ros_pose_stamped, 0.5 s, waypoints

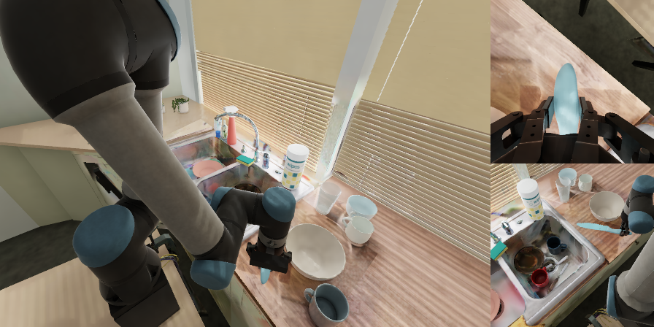R 326 -209 261, 0 0 -100, -61 79 0, 30. Camera 63 -386 874, 53 60 -59, 77 -64 4
pose: {position: {x: 0.3258, y: -0.2095, z: 0.2606}, orientation: {x: 0.324, y: -0.946, z: -0.001, w: 0.001}}
gripper: {position: 0.0301}

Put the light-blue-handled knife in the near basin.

pose: {position: {x: 0.3632, y: -0.0124, z: 0.3859}, orientation: {x: 0.326, y: -0.946, z: -0.001, w: 0.001}}
gripper: {position: 0.0000}
